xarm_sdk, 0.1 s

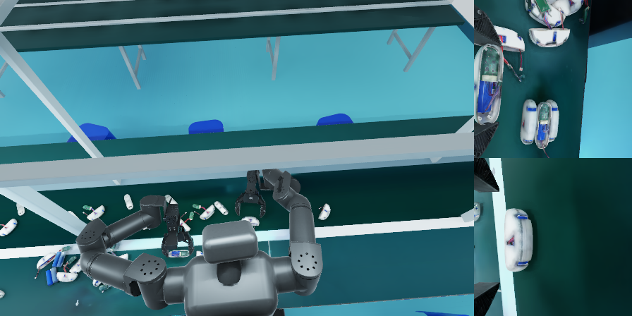R 353 -103 49, -58 11 -81, -19 -98 0, 108. L 177 247 104, -53 3 -85, -3 100 5, 96. Camera -124 -33 1388, 54 -2 -84, -6 -100 -2
right.set_servo_cartesian([353.3, -103.3, 48.8, 179.7, 36.1, -10.9])
right.set_gripper_position(850)
left.set_servo_cartesian([176.6, 246.6, 104.3, 176.4, -31.8, -176.3])
left.set_gripper_position(759)

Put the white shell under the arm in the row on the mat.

right.set_servo_cartesian([354.6, -103.1, 49.6, 179.8, 35.9, -10.9])
left.set_servo_cartesian([142.9, 296.3, 97.3, 177.4, -44.4, -177.9])
left.set_gripper_position(638)
